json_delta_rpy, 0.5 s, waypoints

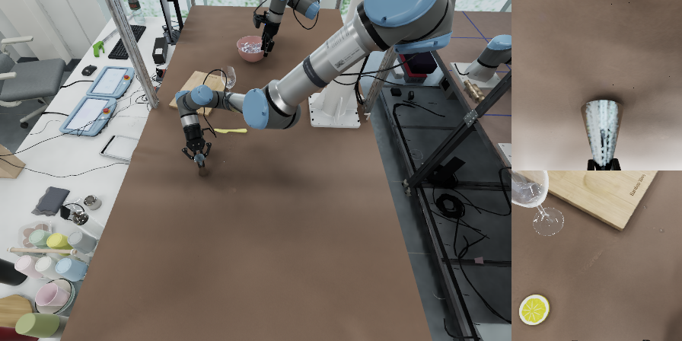R 382 -244 191, 25 6 -97, 24 -97 0, 60. L 641 440 69, -27 77 -58, -94 -33 1, 18. Camera 373 1104 1015, 2 -56 -83, -100 -4 0

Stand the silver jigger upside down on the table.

{"right": {"position": {"x": 0.4, "y": -0.3, "z": 0.6}, "grip": 0.69}, "left": {"position": {"x": -2.0, "y": -0.1, "z": -2.0}, "rotation": {"roll": 0.1, "pitch": 0.1, "yaw": -0.2}, "grip": 0.07}}
